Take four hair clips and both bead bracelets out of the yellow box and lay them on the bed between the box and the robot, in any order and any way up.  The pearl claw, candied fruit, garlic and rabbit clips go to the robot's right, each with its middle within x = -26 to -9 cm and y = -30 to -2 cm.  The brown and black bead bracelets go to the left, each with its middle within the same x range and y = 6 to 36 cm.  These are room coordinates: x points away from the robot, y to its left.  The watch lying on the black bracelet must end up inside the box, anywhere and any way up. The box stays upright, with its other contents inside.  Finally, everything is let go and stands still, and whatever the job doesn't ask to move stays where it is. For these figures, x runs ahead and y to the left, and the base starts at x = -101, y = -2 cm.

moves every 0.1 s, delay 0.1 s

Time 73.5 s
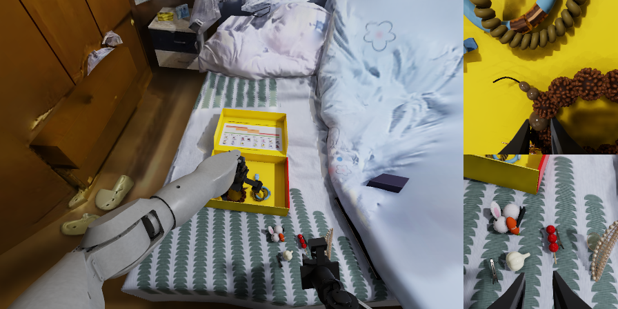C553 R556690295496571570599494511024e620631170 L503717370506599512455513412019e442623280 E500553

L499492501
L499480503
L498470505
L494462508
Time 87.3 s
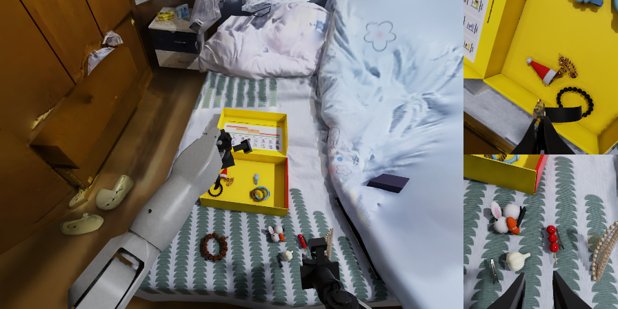C553 R556690295496571570599494511024e620631170 L493681379505594532526530408006e442636264 E500553

L550498524501512499495
L543512520500510499495
L530522520500507500495
L514533513499503500495
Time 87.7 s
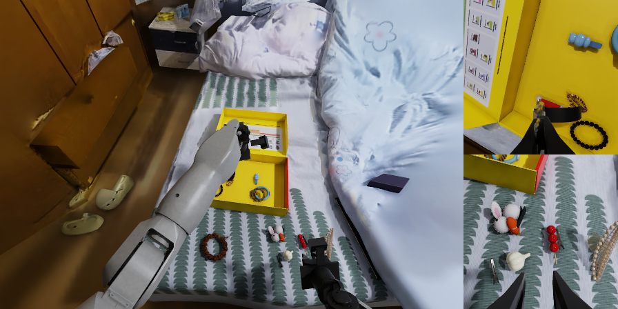C553 R556690295496571570599494511024e620631170 L509684387510594533513531406006e455633271 E500553

L506538507
L502539505
L501540504
L502536502
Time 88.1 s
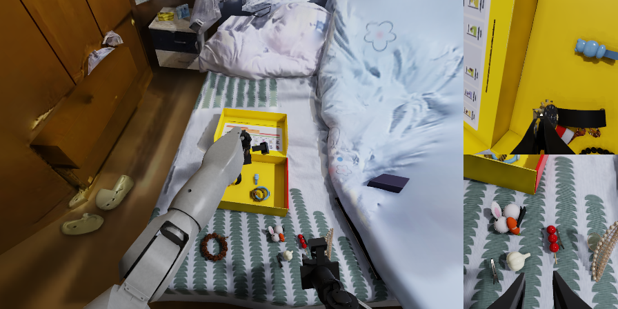C553 R556690295496571570599494511024e620631170 L508700390509594532513531406006e462632273 E500553

L506529502
L507519502
L507514499
L507507499500501499525
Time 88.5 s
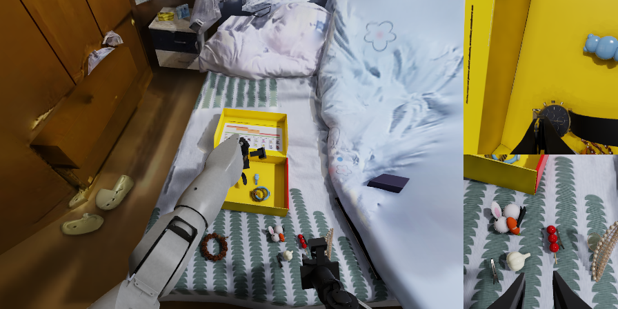C553 R556690295496571570599494511024e620631170 L508707393509594533514532406006e466630275 E500553

L505503499500501499525
L503502499500501500520
L501502500
L501502500
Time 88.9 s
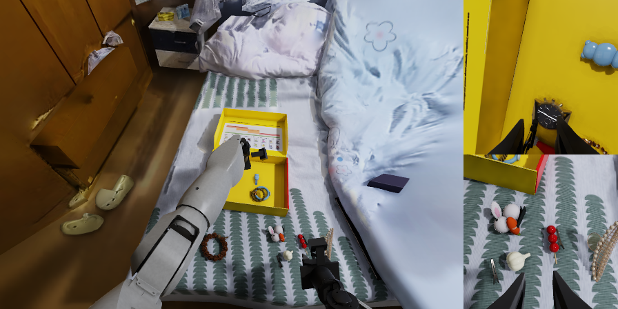C553 R556690295496571570599494511024e620631170 L509708392510594533513532406029e467630275 E500553

L501502500
L501502500
L501502500
L501502499
L500502499
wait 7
L500502500
L500502500
L500502500
R500502500 L500496500
L500490499
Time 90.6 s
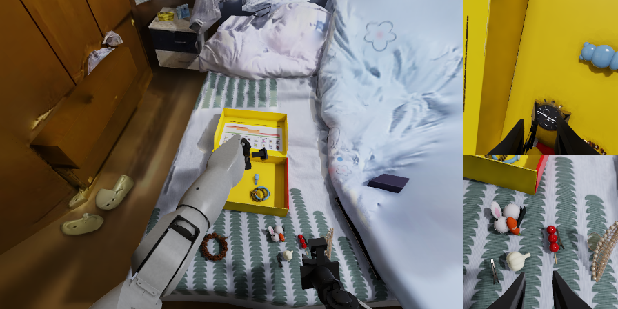C553 R556690295496571570599494511024e620631170 L510707392510594532513531406029e466630275 E500553

L498474497
L492464495499501501500
L473462487495508504500
L458464481491514507500
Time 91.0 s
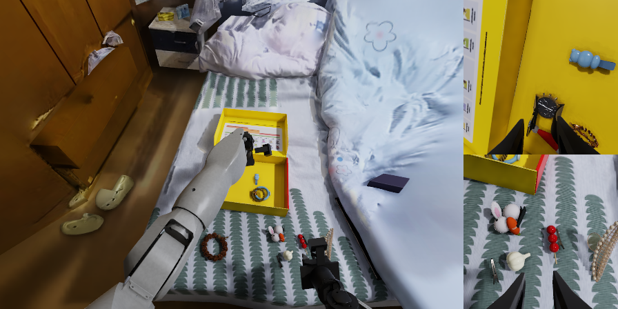C553 R556690295496571570599494511024e620631170 L511694387512596527507526404029e459631274 E500553

L444480479489517510500
L440493482488518511500
L448511485489516509500
L459524486491514507500
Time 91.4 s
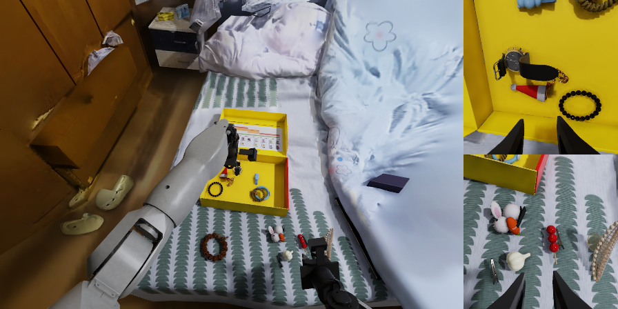C553 R556690295496571570599494511024e620631170 L490691377503600508480508402029e445629274 E500553

R500502500 L475531492494508504500
R500502500 L489533494497503503500
L498524498
L504515499e503500503
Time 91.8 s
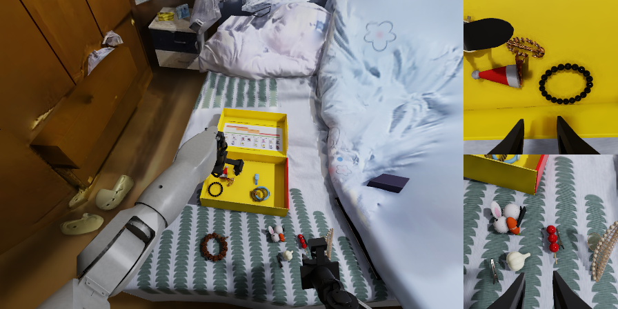C553 R556690295496571570599494511024e620631170 L483702375499600502474501404029e442628275 E500553

L504508500e501499503
L500504500
L497499505
R500502499 L499499504
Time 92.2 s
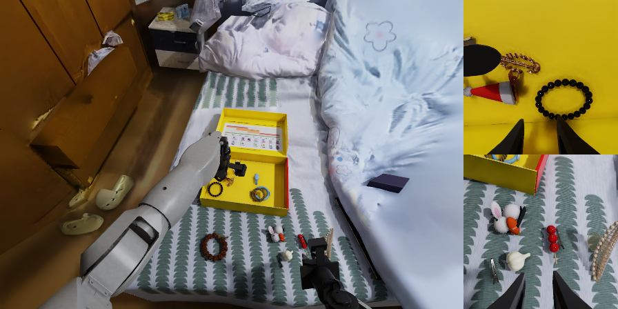C553 R556690295496571570599494511024e620631170 L485704373500600501472501404029e443628275 E500553

L499500503
L499500502
L499501502
hold
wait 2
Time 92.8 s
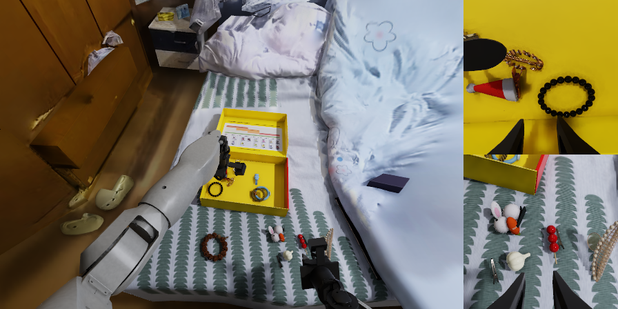C553 R556690295496571570599494511024e620631170 L485704374500600502472501404029e443628275 E500553

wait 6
L500502499499503500500
L500503499499505500500
L500503499500509500500
L500504498500513500500
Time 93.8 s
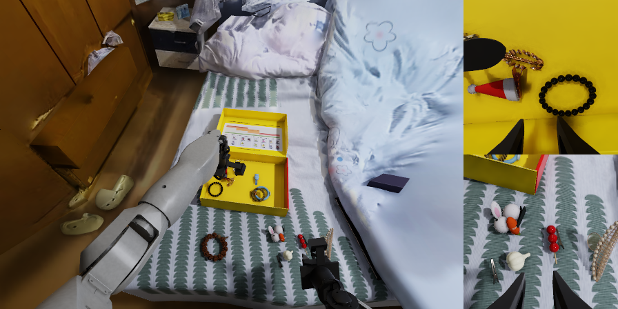C553 R556690295496571570599494511024e620631170 L485704374500600501466501406029e443628275 E500553

L498507497500515500500
L496508499500514500500
L496512499500512500500
L497517499500511500500
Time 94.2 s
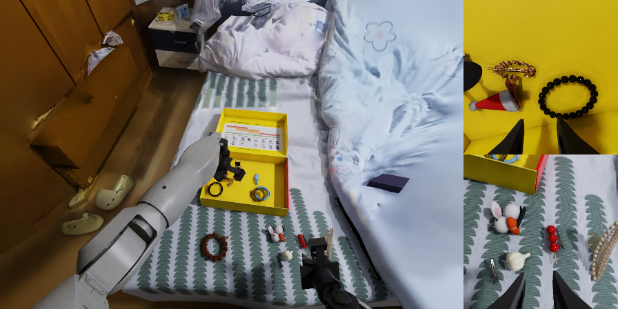C553 R556690295496571570599494511024e620631170 L485706373501600502449502414029e442628276 E500553

L498522499500506501500
L499524499
L500523499
L506522499
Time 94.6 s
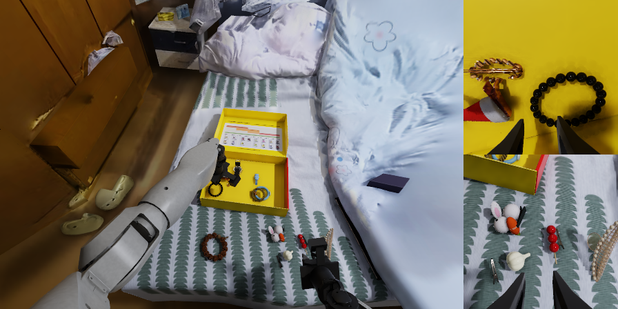C553 R556690295496571570599494511024e620631170 L482715373499600502445501416029e444627276 E500553

L506517499
L504512499
L502507500
L503504500
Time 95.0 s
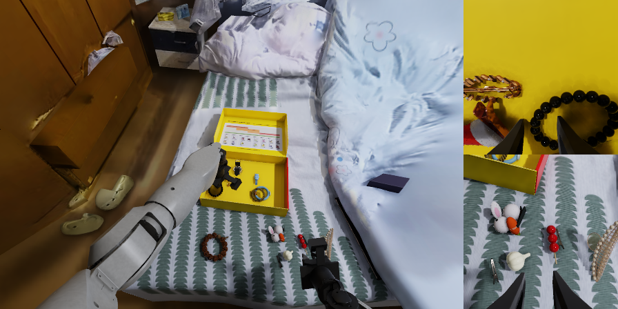C553 R556690295496571570599494511024e620631170 L483719373499600501445500417030e447627277 E500553

L503504500500501499470
L503504500500501499470
L503504500501500499483
L504503499501500499492
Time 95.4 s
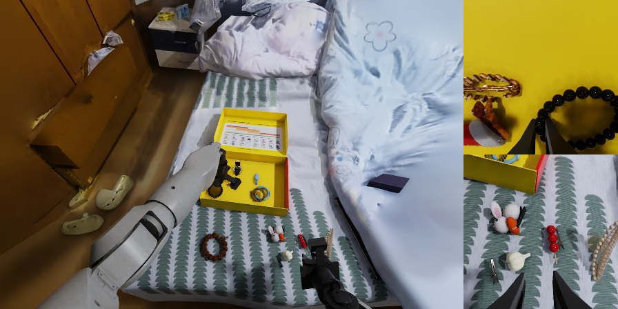C553 R556690295496571570599494511024e620631170 L483719373499600501444500417009e447627277 E500553

L503503500500500499492
L502502500500501500492
L501498498
L501492498
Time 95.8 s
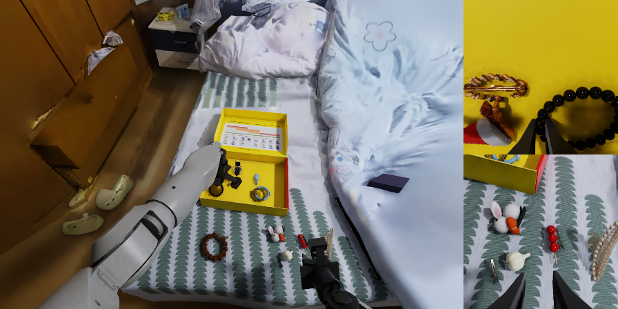C553 R556690295496571570599494511024e620631170 L484719374500600502444502417009e447627277 E500553

L502478500
L501468501
L498462503
L497459503
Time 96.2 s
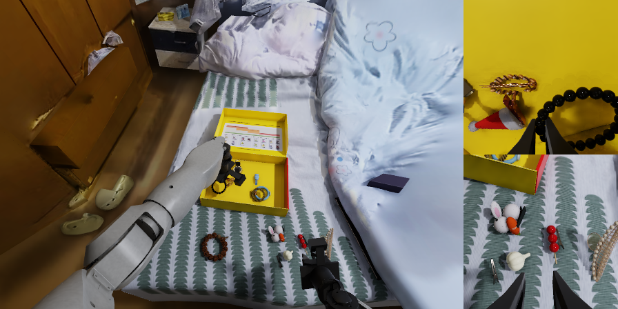C553 R556690295496571570599494511024e620631170 L487707374500600502443502418009e443627277 E500553

L499465502
L500472503
L499483502
L498488502
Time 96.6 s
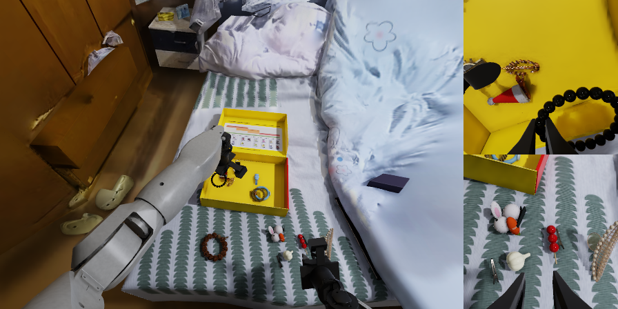C553 R556690295496571570599494511024e620631170 L488696374500600502443501418009e439626277 E500553

L497494502
L496497502
L496499502
L497499501
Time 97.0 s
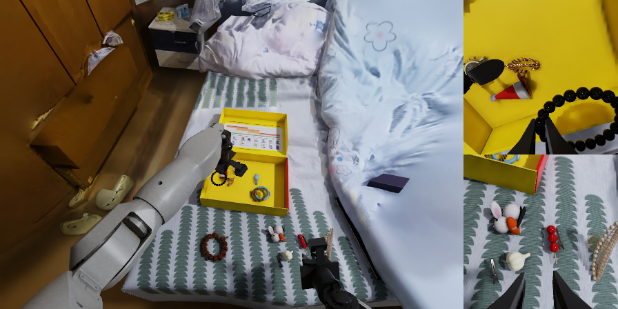C553 R556690295496571570599494511024e620631170 L488695374500600502443502418009e439626277 E500553

L497499501
L497499501
L497500502
L498501501
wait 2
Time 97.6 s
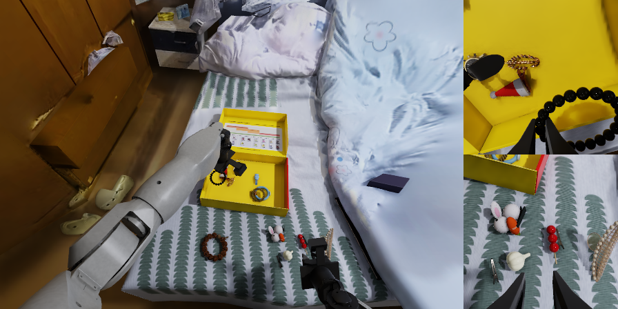C553 R556690295496571570599494511024e620631170 L487694374500600502443502418009e437626276 E500553

L500502500
L500502500
L500502500
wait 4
L498502495500499500492
L495502489
L487502475500497500492
L479506461499495500492
L470510446498494500492
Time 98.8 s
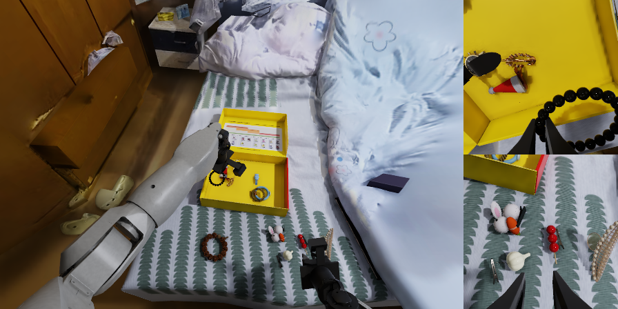C553 R556690295496571570599494511024e620631170 L485691368501600504447503416009e431627270 E500553

L465511438499493501492
L463509434499492501492e442505451
L464508432499493501492e442499451
L463507432499493501492e444494450
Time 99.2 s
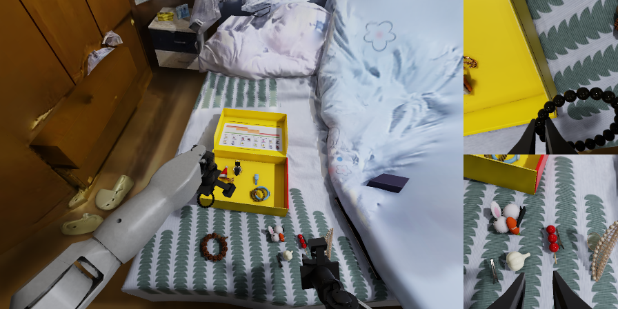C553 R556690295496571570599494511024e620631170 L474694344500600501456501410009e413630253 E500553

L461503433500492501492e446491446
L462515433499493501492e453491446
L466525435499494501492
L476539452498495501492
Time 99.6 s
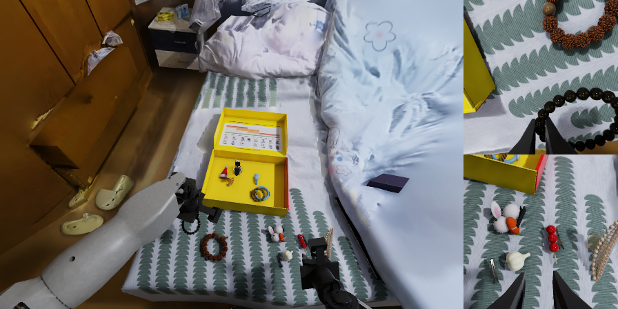C553 R556690295496571570599494511024e620631170 L461696322499600504465503406009e398628237 E500553

L486548467498497500492
L496546484
L502537492
L504525497
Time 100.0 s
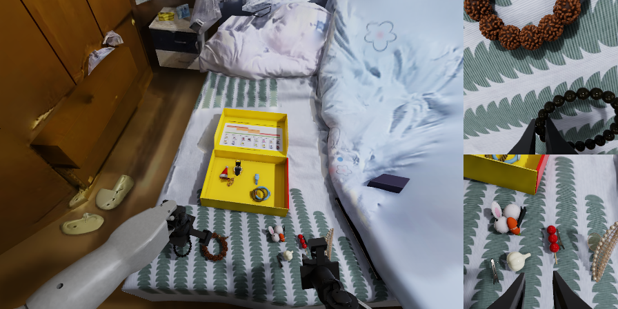C553 R556690295496571570599494511024e620631170 L456712313499600501468501405009e395628228 E500553

L505517498
L503509499500501500518
L502505499500501500518
L502503499500500500515
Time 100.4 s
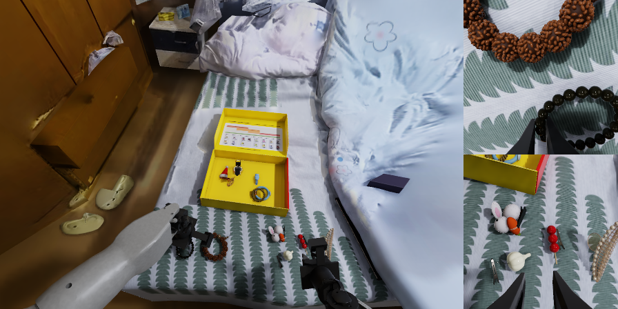C553 R556690295496571570599494511024e620631170 L456715314499600502468501405023e397630228 E500553

L502503499
L502503499
L502503499
L502503499
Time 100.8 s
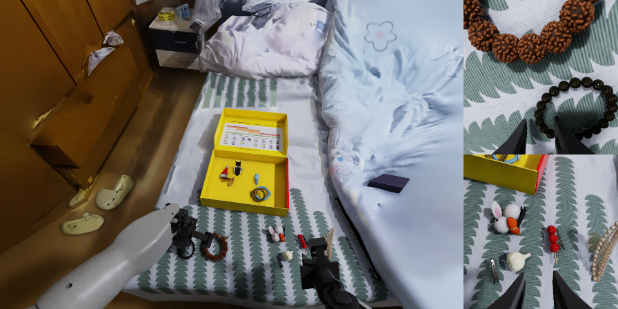C553 R556690295496571570599494511024e620631170 L457715314499600502468501405025e397630228 E500553

L501503499
L500503499
L499503499
L500502499
L500502499
hold
L500502500
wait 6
L500496500
L500490500
L499474499
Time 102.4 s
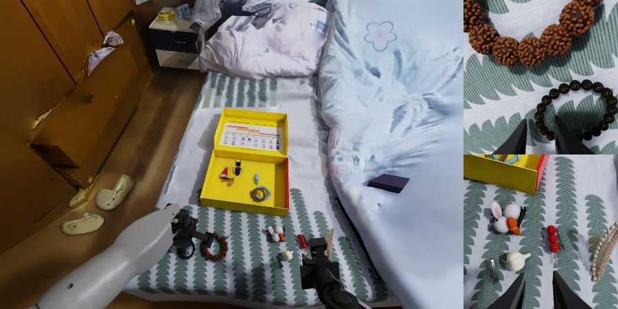C553 R556690295496571570599494511024e620631170 L458714314500600502468502405025e396629228 E500553

L498461499
L490453495
L486453489
L484464484
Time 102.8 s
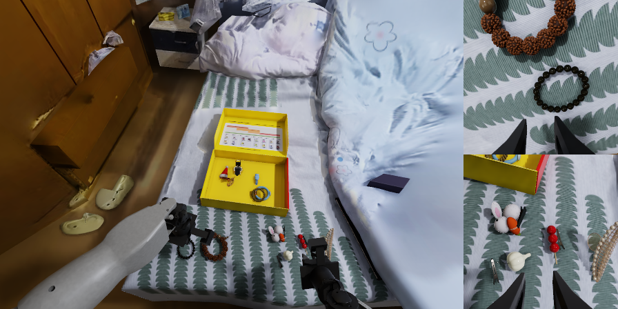C553 R556690295496571570599494511024e620631170 L457696312500600502468502405025e390624226 E500553

L484475481
L488489482
L491495486
L495499494
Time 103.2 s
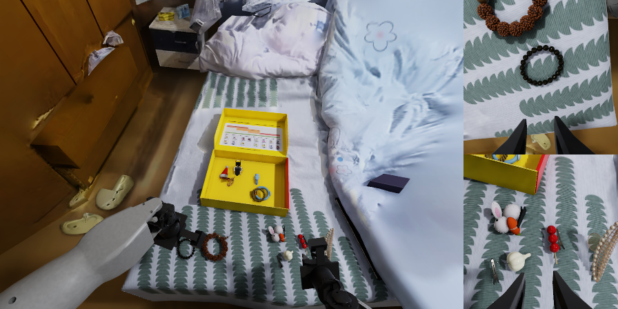C553 R556690295496571570599494511024e620631170 L452689306499600502468502405025e384618223 E500553

L497501498
hold
hold
hold
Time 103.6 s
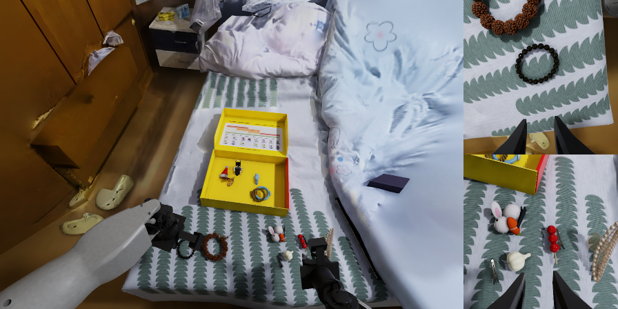C553 R556690295496571570599494511024e620631170 L452689306499600502468502405025e383618223 E500553

hold
hold
hold
hold
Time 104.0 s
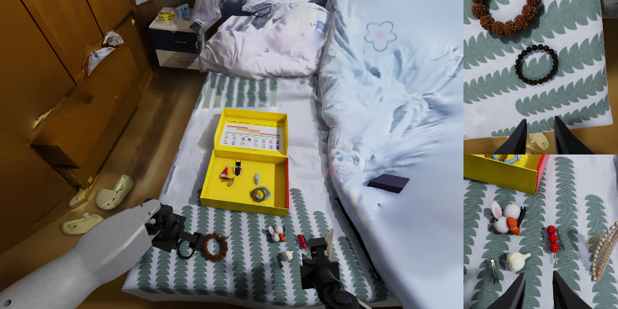C553 R556690295496571570599494511024e620631170 L452689306499600502468502405025e383618223 E500553

hold
hold
hold
hold
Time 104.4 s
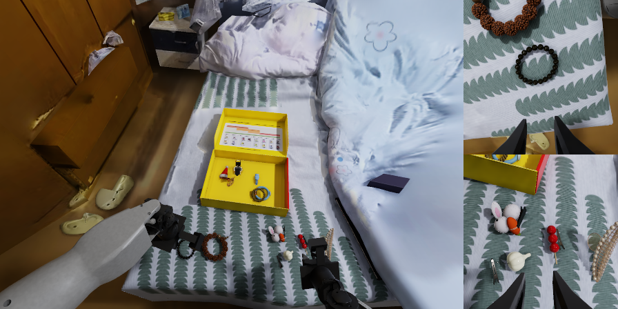C553 R556690295496571570599494511024e620631170 L452689306499600502468502405025e383618223 E500553

hold
hold
hold
hold
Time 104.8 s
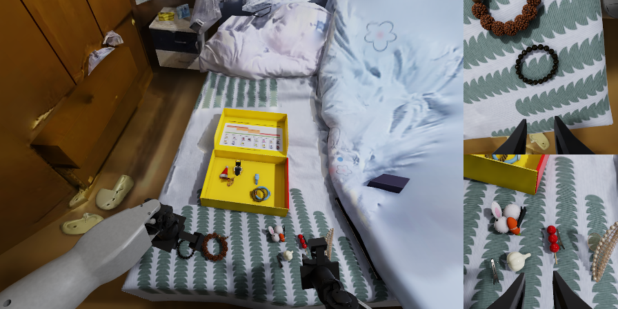C553 R556690295496571570599494511024e620631170 L452689306499600502468502405025e383618223 E500553

done
